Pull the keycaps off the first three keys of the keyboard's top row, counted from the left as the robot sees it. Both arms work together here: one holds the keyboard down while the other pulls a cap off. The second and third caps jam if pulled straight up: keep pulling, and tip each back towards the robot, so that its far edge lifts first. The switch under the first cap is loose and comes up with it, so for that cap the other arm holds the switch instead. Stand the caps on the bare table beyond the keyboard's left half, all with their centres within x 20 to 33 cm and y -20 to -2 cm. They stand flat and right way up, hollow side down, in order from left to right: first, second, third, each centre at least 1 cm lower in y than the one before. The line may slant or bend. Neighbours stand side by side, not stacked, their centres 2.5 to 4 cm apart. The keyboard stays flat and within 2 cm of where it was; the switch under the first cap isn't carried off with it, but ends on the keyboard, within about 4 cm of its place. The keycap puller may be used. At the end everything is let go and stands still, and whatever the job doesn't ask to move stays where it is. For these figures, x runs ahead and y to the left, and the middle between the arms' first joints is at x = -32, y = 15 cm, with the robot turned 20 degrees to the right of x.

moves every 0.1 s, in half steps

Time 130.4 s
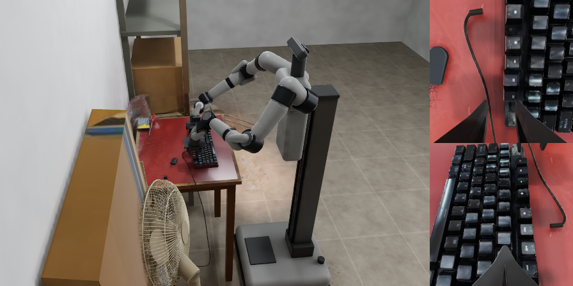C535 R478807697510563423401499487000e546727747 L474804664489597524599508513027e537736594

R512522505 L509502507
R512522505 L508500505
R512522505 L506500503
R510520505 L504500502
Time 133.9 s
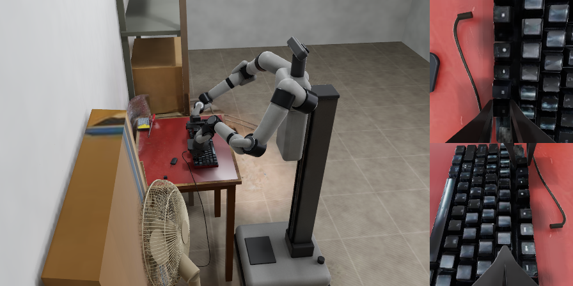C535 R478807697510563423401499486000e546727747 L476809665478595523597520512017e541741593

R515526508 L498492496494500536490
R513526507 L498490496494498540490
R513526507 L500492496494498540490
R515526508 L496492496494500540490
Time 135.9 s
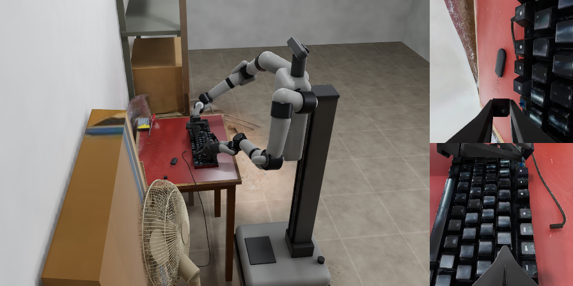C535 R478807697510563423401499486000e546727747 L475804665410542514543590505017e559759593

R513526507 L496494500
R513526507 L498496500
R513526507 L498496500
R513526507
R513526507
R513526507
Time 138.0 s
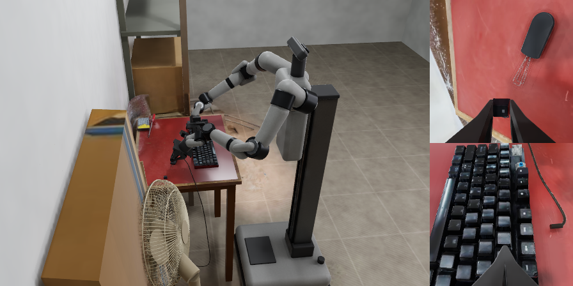C535 R478807697510563423401499486000e546727747 L448800651444581518583555511017e542741590

R513526507 L451502483505502466490
R513526507 L462504480502500476490
R513526507 L462500482502500480490
R513526507 L469520487503502470490
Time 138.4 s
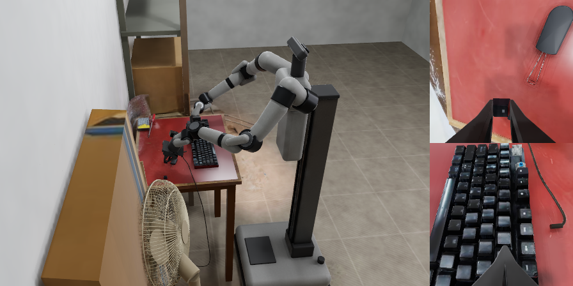C535 R478807697510563423401499486000e546727747 L441802648461590521592537511017e535736596

R513526507 L478536482503498468490
R513526507 L487534491504500476490
R515526508 L498522504503502486490
R515526508 L503522506501502492490
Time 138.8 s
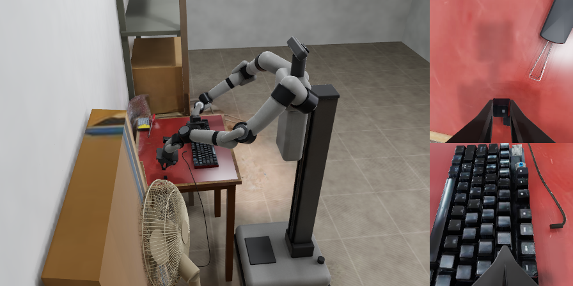C535 R478807697510563423401499486000e546727747 L438808645475594523596523513017e531732604

R513526507 L502526498
R513526507 L502526496
R513526507 L502520496
R513526507 L504522496
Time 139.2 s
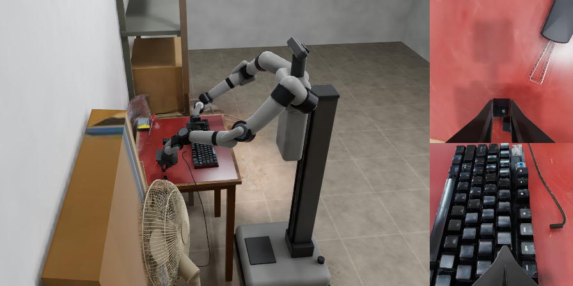C535 R478807697510563423401499486000e546727747 L438811645476594523597521512017e530732606

R513526507 L502520496
R513526507 L500514496
R513526507 L500512498
R513526507 L500514498
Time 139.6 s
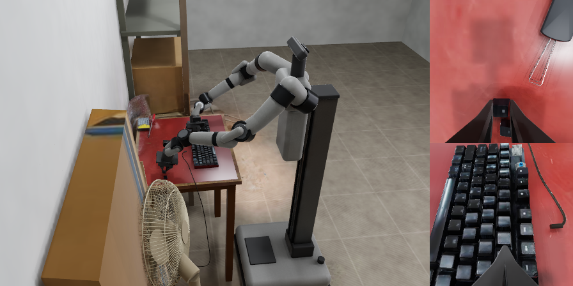C535 R478807697510563423401499486000e546727747 L439813644476594523597521512017e530733607

R513526507 L500516496
R513526507 L502516496
R513526507 L500514498
R513526507 L500510500
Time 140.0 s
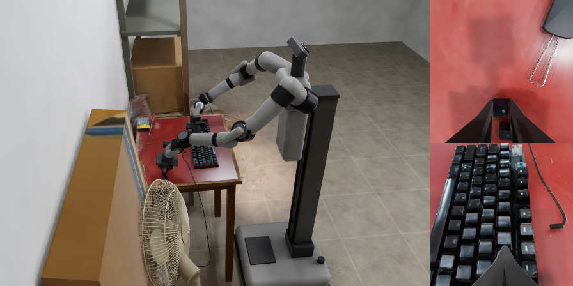C535 R478807697510563423401499486000e546727747 L439815644476595523597521512017e530733608

R513526507 L502508500
R513526507 L502506500500500500514
R513526507 L500504500500500500512
R513526507 L500504500500500500510
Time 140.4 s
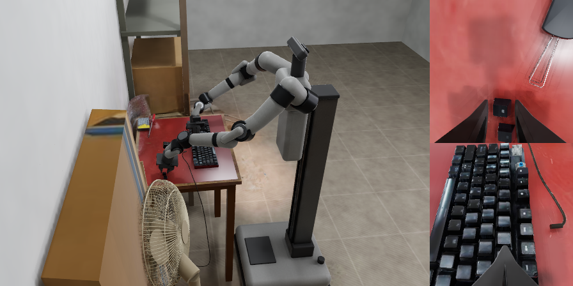C535 R478807697510563423401499486000e546727747 L439815644477595523597521512027e530733609

R515526508 L500504498
R513526507
R513526507
R515526508
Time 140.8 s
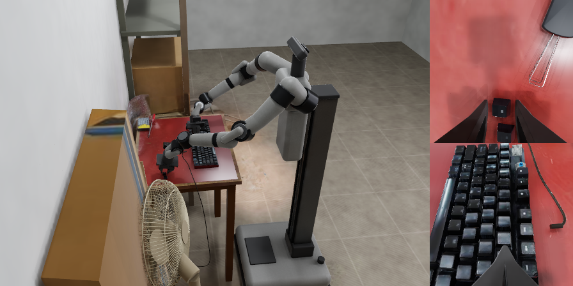C535 R478807697510563423401499486000e546727747 L439815644477595523597521512027e530733609

R513526507
R513526507
R513526507
R513526507
R513526507
R513526507
R513526507
R513526507
R513526507
R513526507
R513526507
R513526507
R513526507 L500490500
R513526507 L498482498
R513526507 L498464498500500498500
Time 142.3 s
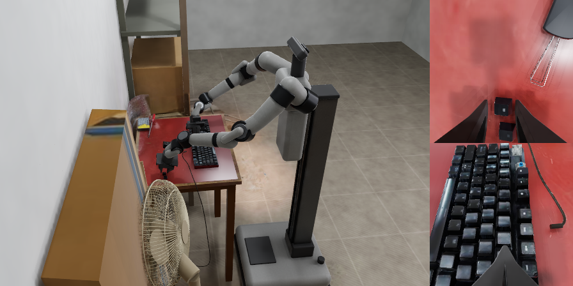C535 R478807697510563423401499486000e546727747 L438814644476594523597521513027e530733607

R513526507 L498448496498500496500
R513526507 L521438514499500494500
R513526507 L547440531501500492500
R513526507 L564472541501502490500
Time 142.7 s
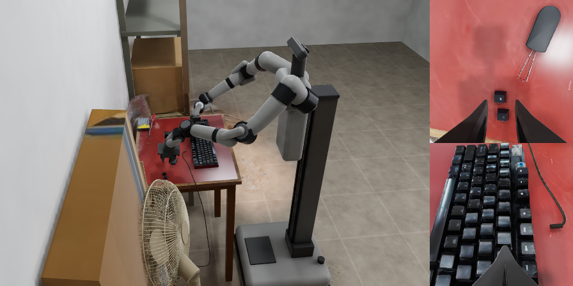C535 R478807697510563423401499486000e546727747 L443801649478595524597519513027e531731601

R513526507 L565502535499502490500
R513526507 L569516533499500490500
R513526507 L572516539501500490500
R513526507 L570510545501502492500
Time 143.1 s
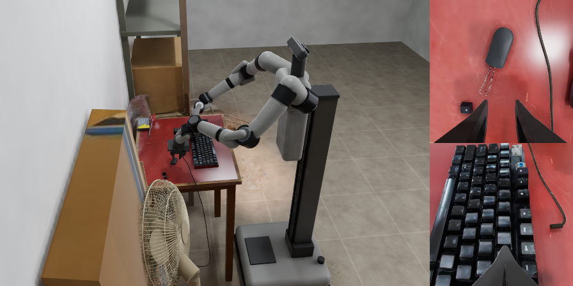C535 R478807697510563423401499486000e546727747 L455802656483596523598514513027e534733598

R515526508 L568510543501502494500
R513526507 L565510539501500494500
R513526507 L557510534501500494500
R515526508 L547508529
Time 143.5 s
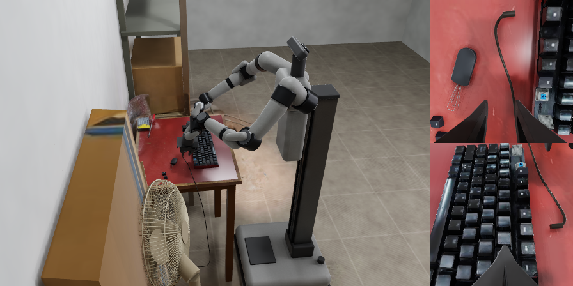C535 R478807697510563423401499486000e546727747 L465803663486596524598511513027e535736597

R513526507 L540506524500502496500
R513526507 L534506519
R513526507 L525506513500500496500
R513526507 L523506512
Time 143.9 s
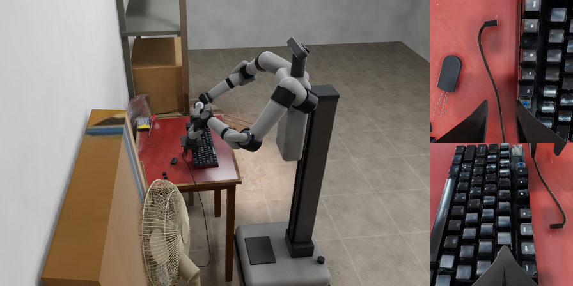C535 R478807697510563423401499486000e546727747 L469804666487596524599510514027e536737598

R513526507 L523506512
R513526507 L525504515500502496500
R513526507 L523504512
R513526507 L523502512
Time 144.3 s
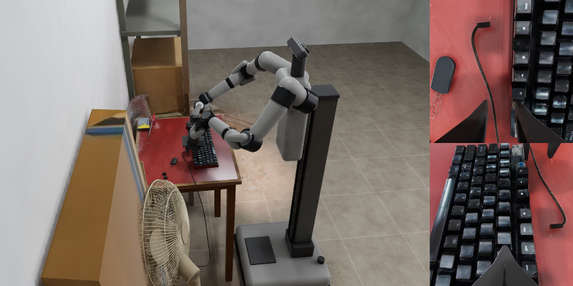C535 R478807697510563423401499486000e546727747 L471804667487596523599510514027e536737598

R513526507 L525504515
R513526507 L523506512
R513526507 L517504510
R513526507 L513502509
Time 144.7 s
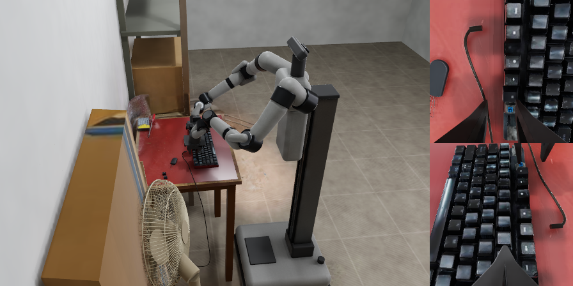C535 R478807697510563423401499486000e546727747 L473804668488596524599509514027e537738598

R513526507 L511502507
R513526507 L512502505
R513526507 L512502505
R513526507 L512502505
